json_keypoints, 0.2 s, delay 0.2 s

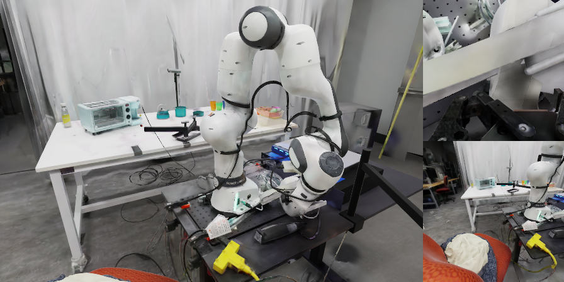R -155 -222 26, 53 -31 -79, -46 -89 4, 78. Camera -695 453 592, 82 -44 -36, -48 -88 0
{"arm": {"points": [-218.3, -184.8, 121.4, -132.4, -178.3, 24.4, -177.7, -265.6, 28.4]}}

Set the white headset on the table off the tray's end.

{"arm": {"points": [-217.5, -183.9, 123.6, -141.3, -194.7, 27.0, -168.3, -246.8, 29.3]}}
